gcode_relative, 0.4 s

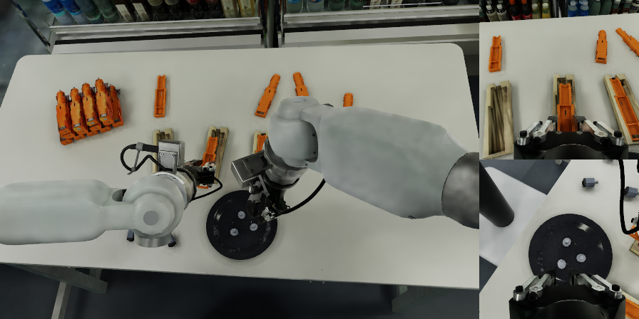R 407 -117 51, -17 30 -94, 87 50 0, 20. L 534 2 47, 61 -8 -79, -12 -99 0, 26. Camera 154 -205 872, 42 15 -90, 6 -99 -13

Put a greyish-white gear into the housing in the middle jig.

T1 G91 G1 X-4.5 Y10.1 Z-29.1 A0.0 B0.0 C0.0 S20.1
T2 G91 G1 X23.8 Y1.4 Z-10.1 A0.6 B5.5 C0.8 S12.5
